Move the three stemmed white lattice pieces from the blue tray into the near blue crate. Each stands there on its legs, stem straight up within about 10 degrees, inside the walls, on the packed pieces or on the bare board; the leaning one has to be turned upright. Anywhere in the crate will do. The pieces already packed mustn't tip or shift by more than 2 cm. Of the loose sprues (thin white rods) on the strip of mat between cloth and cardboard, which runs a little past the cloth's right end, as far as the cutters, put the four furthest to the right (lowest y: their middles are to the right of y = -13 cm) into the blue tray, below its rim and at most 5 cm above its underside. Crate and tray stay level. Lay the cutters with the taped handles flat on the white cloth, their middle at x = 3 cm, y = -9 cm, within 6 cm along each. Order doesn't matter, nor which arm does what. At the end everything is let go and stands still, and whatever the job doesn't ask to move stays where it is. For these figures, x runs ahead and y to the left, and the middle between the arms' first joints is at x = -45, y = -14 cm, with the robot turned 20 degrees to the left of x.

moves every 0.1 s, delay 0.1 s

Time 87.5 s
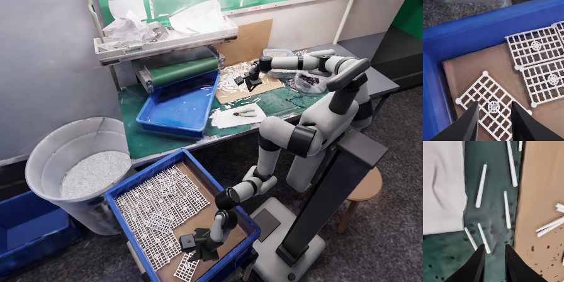C548 R553725545495599511461488591015e628651498 L479719314433571479469499595025e551713392

R490518494497508500500
R491514496498506500500
R493511498499506500500
R495509499500505500500
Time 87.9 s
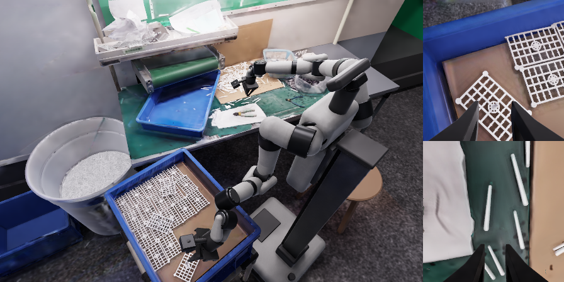C548 R550731543497600507471493595016e622655498 L479719314433571479469499595025e551713392

R494508498500504500500
R495507498499504501500
R496507499499504501500
R497508499499504500500
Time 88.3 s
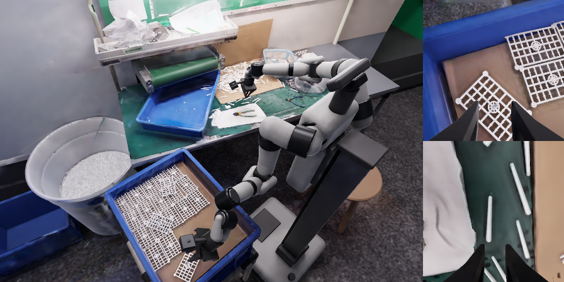C548 R548733542497600506476494597016e619658497 L479719314433571479469499595025e551713392

R497508498499504500500
R497505498
R498502500
R500502501
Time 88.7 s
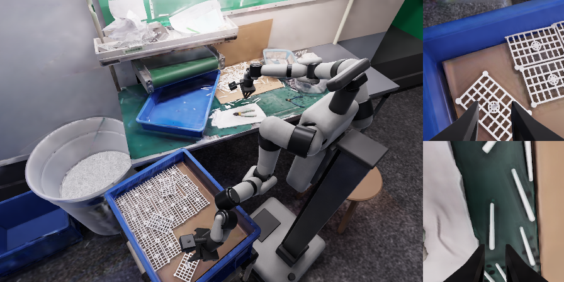C548 R547735542497600504479495598016e617659497 L479719314433571479469499595025e551713392

R500502501
R500502501
hold
hold
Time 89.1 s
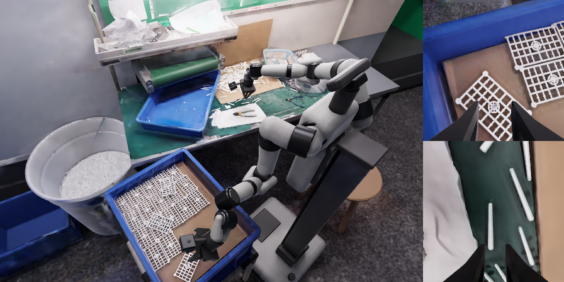C548 R548735542497600505480495598016e617659497 L479719314433571479469499595025e551713392

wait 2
R499506499
R498512499
R498516497
R498515497
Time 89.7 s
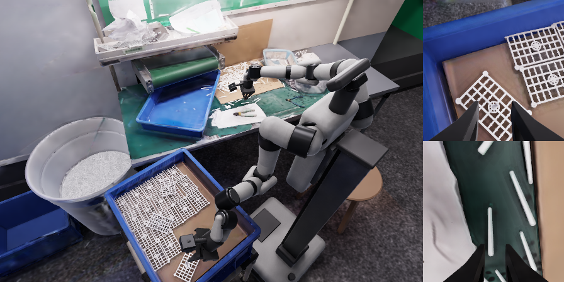C548 R547738542497600505481495598016e616661496 L479719314433571479469499595025e551713392

R497511499
R498507500
R499505500
R499506500
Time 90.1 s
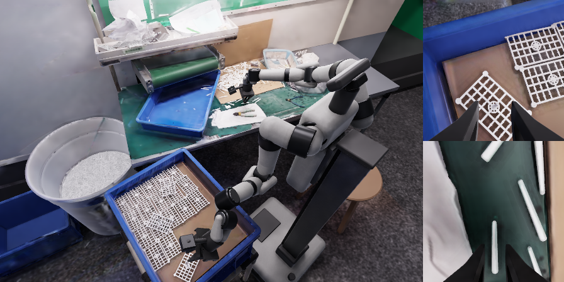C548 R547742541497600504481495598016e615663495 L479719314433571479469499595025e551713392

R499507501
R499506500
R499505500
R498505500
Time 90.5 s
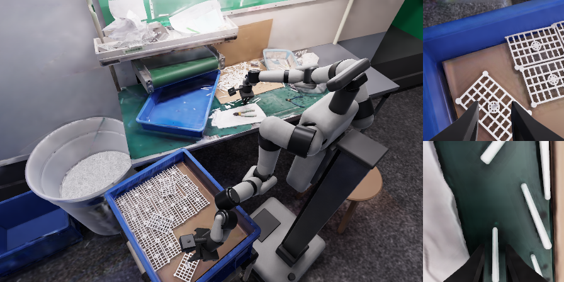C548 R547744541497600505481495598016e615664495 L479719314433571479469499595025e551713392

R499505500
R500504499
R500504498
R501505498
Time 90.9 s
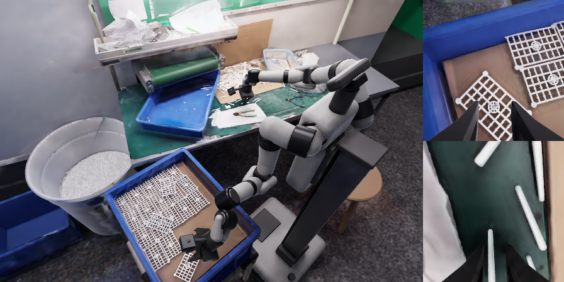C548 R546744542497600505481494598017e614665495 L479719314433571479469499595025e551713392

R500504498
R500504497
R500504497
R500504498
R500504498
R500504498
R500504498
R500504497
R501504498
R500504498500499499495
R500504498500499499495
R500504498500499500495
R501503498500499500495
R502503498500499500495
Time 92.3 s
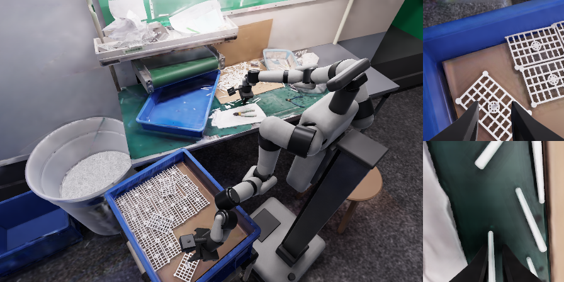C548 R546744542497600505481494598009e614665495 L479719314433571479469499595025e551713392

R501503498500499500495
R500503498
R501503498
R501503497
R501496498500499500507
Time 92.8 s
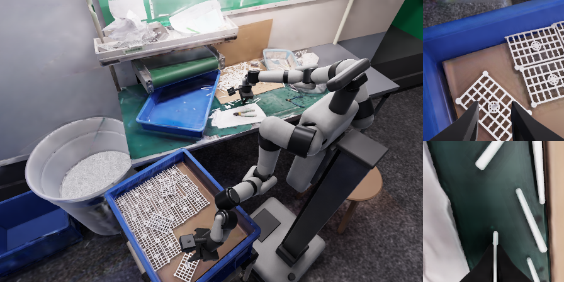C548 R546744542496600506481494598002e614665495 L479719314433571479469499595025e551713392

R501490497
R501479498
R500471499
R498469501
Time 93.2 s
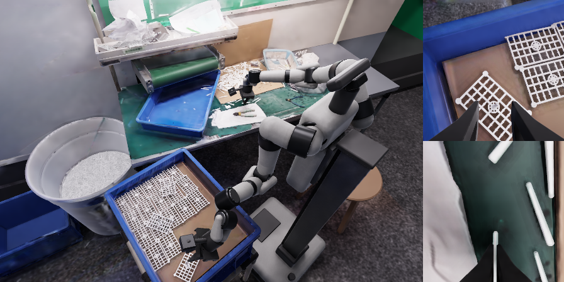C548 R547742540497600505480494598002e616664495 L479719314433571479469499595025e551713392

R498474501
R500486498
R501493498
R501497499
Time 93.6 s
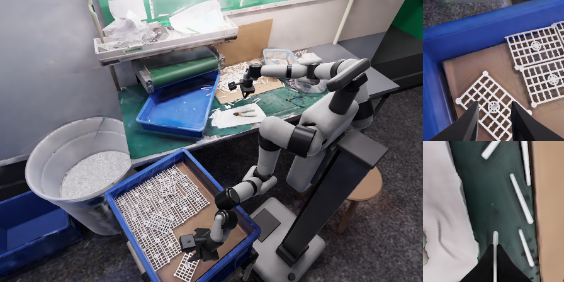C548 R547734541496600507480493598002e617659497 L479719314433571479469499595025e551713392

R500497498
R499497498
R499497498
R499498499
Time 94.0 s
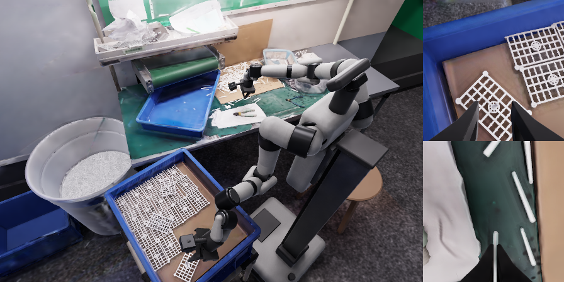C548 R547734541497600506480493598002e618659497 L479719314433571479469499595025e551713392

R499498499
R499498500
hold
hold
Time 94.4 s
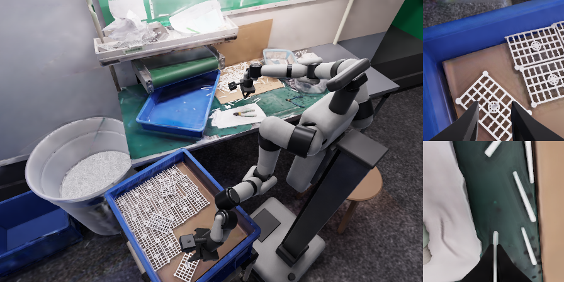C548 R547734541497600506480494598002e618659497 L479719314433571479469499595025e551713392

hold
R496498498500498500500
R492497495501497500500
R484494492502494501500
R477491488503491502500
R471488486504488503500
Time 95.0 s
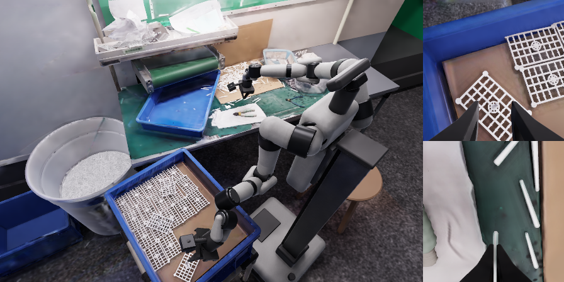C548 R544733538497600506476493597002e617658496 L479719314433571479469499595025e551713392

R469487486505487504500
R468487485505487504500
R468488484505487503500
R467487485505487503500
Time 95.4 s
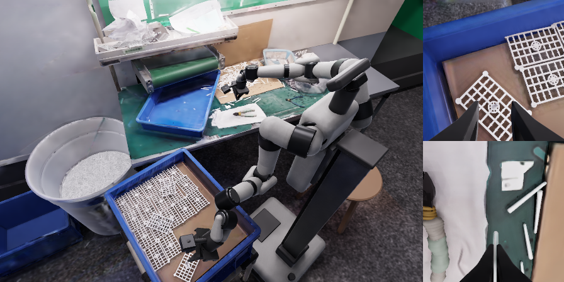C548 R533729531492599509460489591002e614657496 L479719314433571479469499595025e551713392

R466486485505487504500
R467486485505488504500
R469488485505488503500
R468488484505487503500
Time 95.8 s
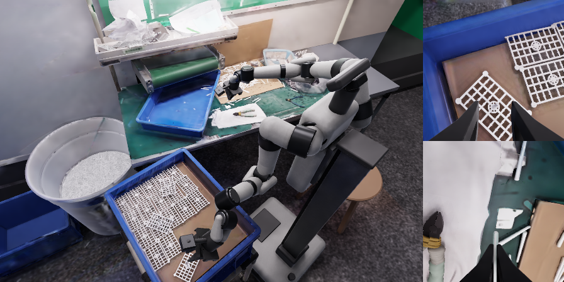C548 R521724525486598512446482582002e609656494 L479719314433571479469499595025e551713392

R467487484505487503500
R470489487505488503500
R470490486505488503500
R470493484504489503500
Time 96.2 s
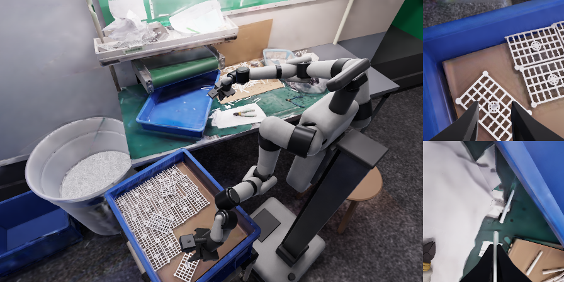C548 R509720517479597514433475570002e603654492 L479719314433571479469499595025e551713392

R469495483504489503500
R469498483504489502500
R469500483504489502500
R469500481503489502500
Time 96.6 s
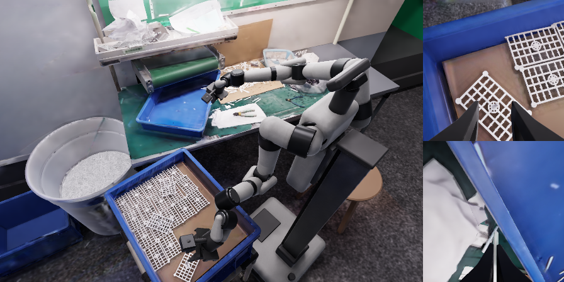C548 R498718510475596514424471558002e596655489 L479719314433571479469499595025e551713392

R468500481503488503500
R468500481503489503500
R468500481503489503500
R468500482503490503500
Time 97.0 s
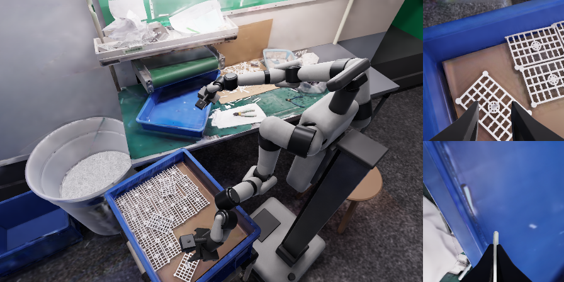C548 R486719502471595514416468543002e588655483 L479719314433571479469499595025e551713392

R469503482502491503500
R475512486501493502500
R479517489501494502500
R485524495500497501500
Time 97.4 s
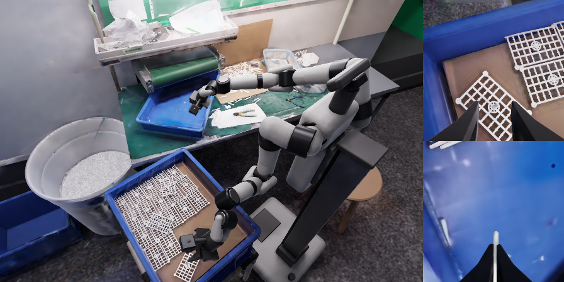C548 R476721495467594513412465531002e580655476 L479719314433571479469499595025e551713392

R489526498
R493522498
R494518496
R494515497
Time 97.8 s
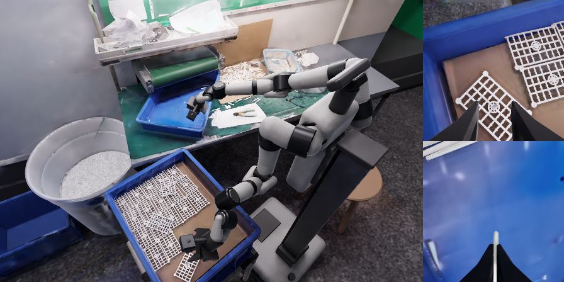C548 R472729496467594513411465530002e573657469 L479719314433571479469499595025e551713392

R496515497
R497514496
R498513497
R500509497
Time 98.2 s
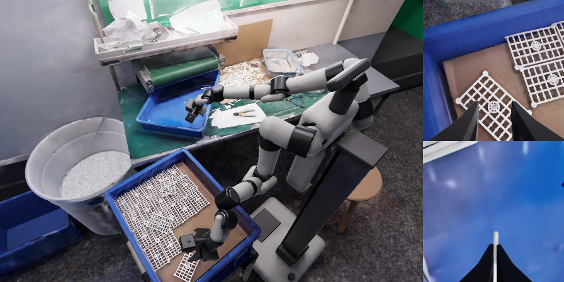C548 R470733496466593513412464530002e571660466 L479719314433571479469499595025e551713392

R499508496
R498507498
R498508498
R500510495
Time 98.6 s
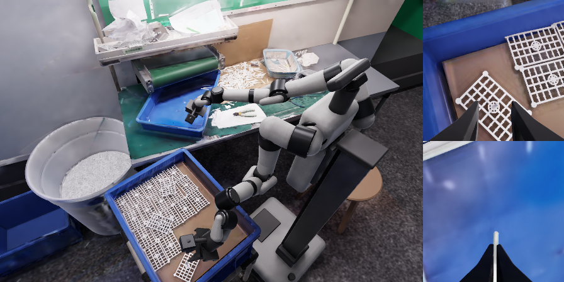C548 R470736497466593514412464530002e571663465 L479719314433571479469499595025e551713392

R500506497499500501517
R499501498500499501517
R500501500500499500511
R499500502
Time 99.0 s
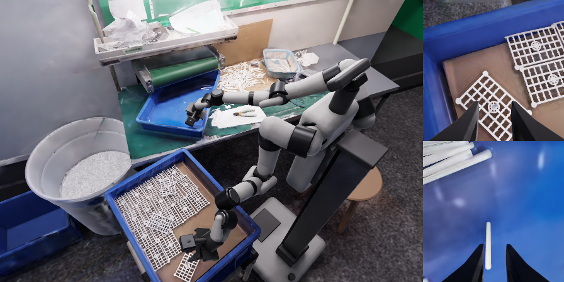C548 R470738494467594511411465530017e571666464 L479719314433571479469499595025e551713392

hold
R499501496
hold
hold
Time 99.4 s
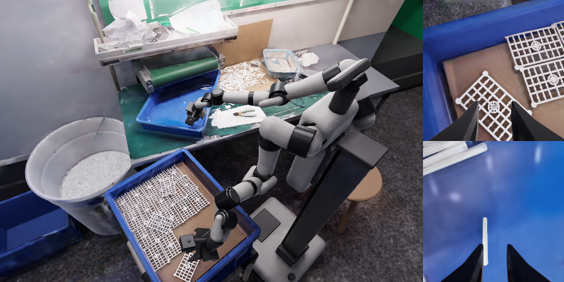C548 R470738495466593512412464530018e571666464 L479719314433571479469499595025e551713392

hold
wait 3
R501496501
R502491500
R503480502
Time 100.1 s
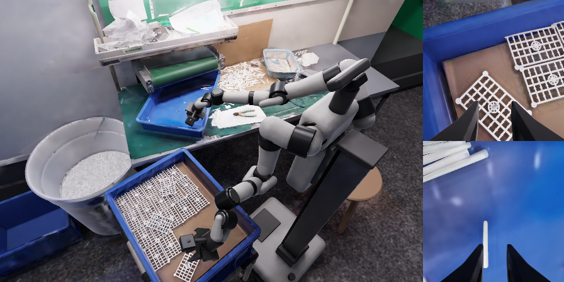C548 R470737493466593510411465529018e571665465 L479719314433571479469499595025e551713392

R504473506
R507467510502502501500e520498523
R508465508e523504526
R515475508501502499518
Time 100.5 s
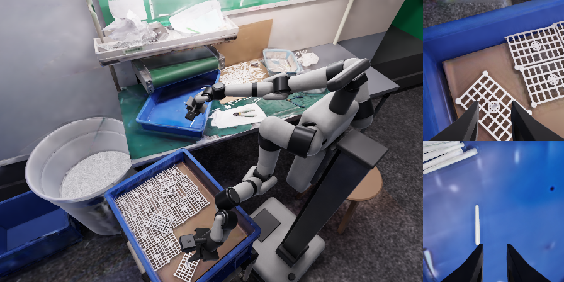C548 R470726493464593511412463529018e576660471 L479719314433571479469499595025e551713392

R521484512500503497518
R527490517500504497511
R530494518500505497500
R533499519500506496500
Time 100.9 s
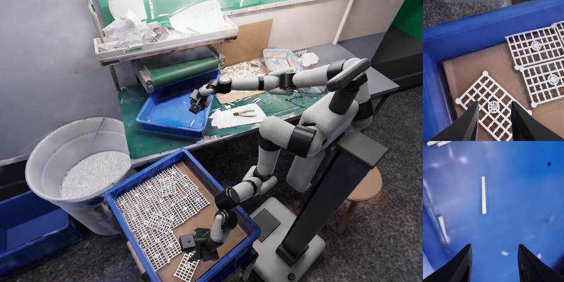C548 R478719497467593513413464533035e584660480 L479719314433571479469499595025e551713392

R534501521500506496500
R534500520499505497500
R534500519499506497500
R535501520500506496500
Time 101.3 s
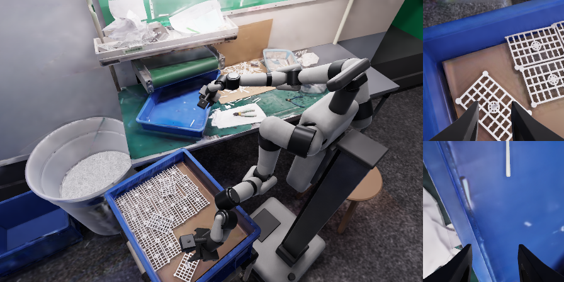C548 R490718505471594515414467539035e594660487 L479719314433571479469499595025e551713392

R534501518499505496500
R533499518499505496500
R534499519499506496500
R534500518500506496500
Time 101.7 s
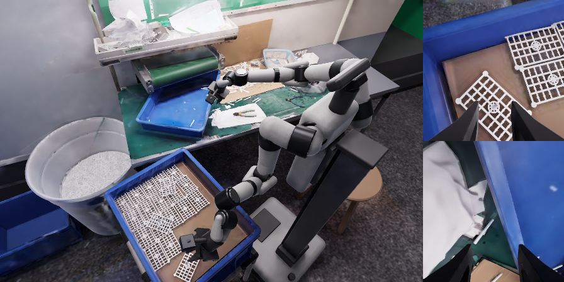C548 R502717513476596516416471546035e603659492 L479719314433571479469499595025e551713392

R534501517499506497500
R534502517499505497500
R534503517498505496500
R534507517498506496500
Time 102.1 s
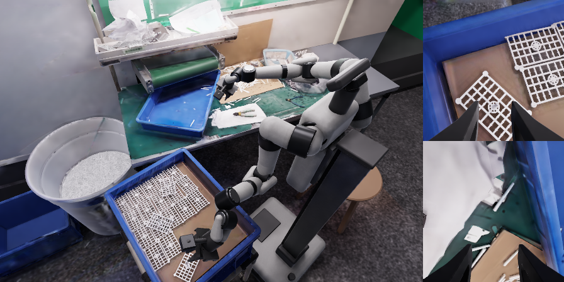C548 R514717520480596518419474552035e612657495 L479719314433571479469499595025e551713392

R533509516497506497500
R532511515497505498500
R533514515497505498500
R532514515496505498500
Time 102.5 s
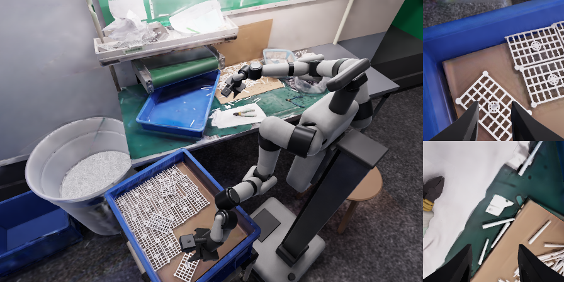C548 R527720527485598517422478558035e620655497 L479719314433571479469499595025e551713392

R531512515496505498500
R530511515497505498500
R530512514497505498500
R530513514497505498500
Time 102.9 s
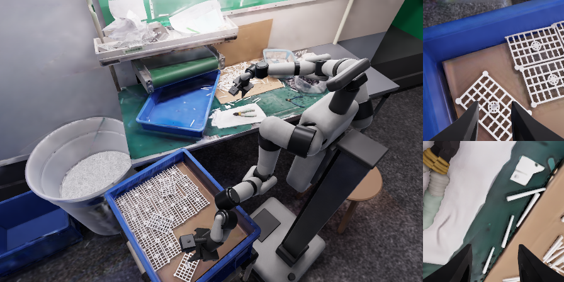C548 R539724534490599513425484564035e627655498 L479719314433571479469499595025e551713392

R530513515497505498500
R531513516497505498500
R531513516497505499500
R532513517497505498500
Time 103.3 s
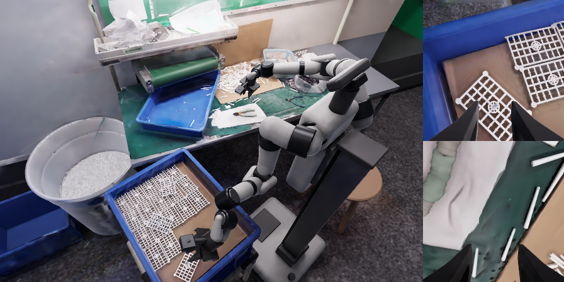C548 R550729539493599510428488568035e633655498 L479719314433571479469499595025e551713392

R528512514497505498500
R521509510498504499500
R517508508498503499500
R514507507499503499500
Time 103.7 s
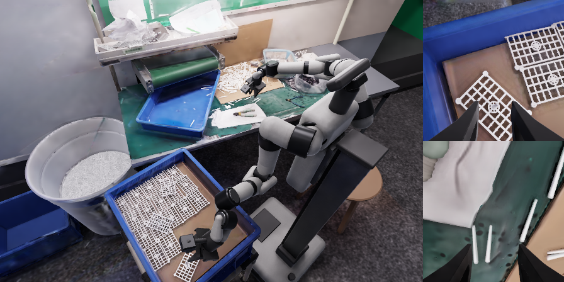C548 R559732544495600508431491572035e637655498 L479719314433571479469499595025e551713392

R513506506499503499500
R510505504
R509504505499502500500
R506503504
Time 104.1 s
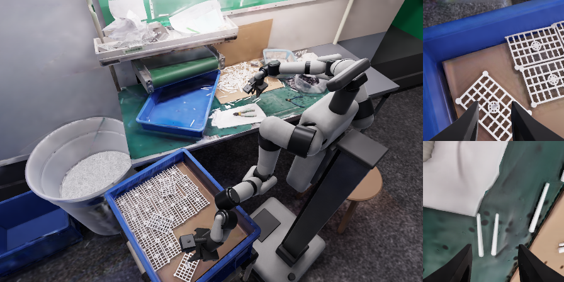C548 R563734546497600507433493574035e638655498 L479719314433571479469499595025e551713392

R506503503
R507504503499502500500
R508504504
R506503503
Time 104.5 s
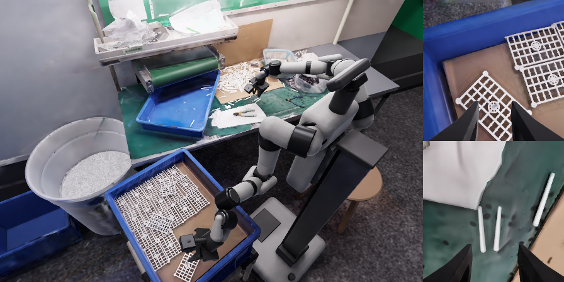C548 R565735547497600507434493574035e639655498 L479719314433571479469499595025e551713392

R504502502
R502502501
R501502501
R502502500
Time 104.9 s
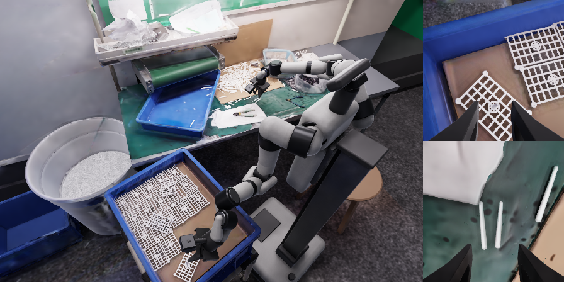C548 R566735548497600506434494575035e639655498 L479719314433571479469499595025e551713392

R501502500
hold
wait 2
R501505500
R501510500
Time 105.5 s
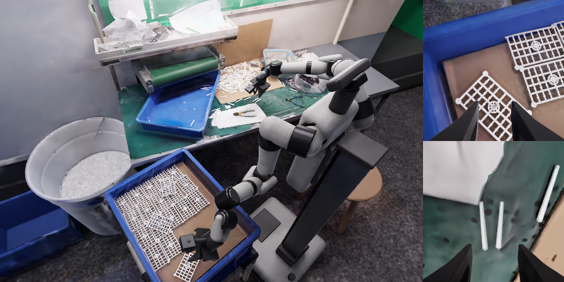C548 R566735548497600506434493575035e639656498 L479719314433571479469499595025e551713392

R501516500
R500519499
R498515499
R499511499
